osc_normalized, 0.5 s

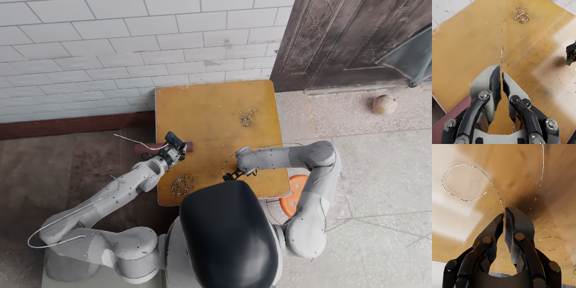R 318 -146 11, 1 0 -100, 87 49 1, 1. L 411 120 230, 61 -64 -47, -72 -69 0, 1. Camera 55 3 1327, 30 -2 -95, -9 -100 -1

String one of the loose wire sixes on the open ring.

[0.028, 0.023, 0.096, 0.024, 0.013, -0.027, 1.00, 0.000, 0.000, 0.000, 0.000, 0.000, 0.000, 1.00]
